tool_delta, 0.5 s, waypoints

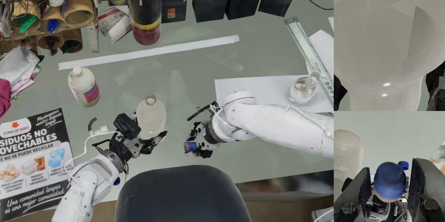R 68 1110 358, -43 90 -1, 23 10 -97, 34. L -39 1113 428, 67 11 73, 74 1 -68, 77. Camera 1230, 0 92 39, 100 0 0

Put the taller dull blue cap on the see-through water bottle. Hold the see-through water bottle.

R458480431512479500466 L501501495501500499460
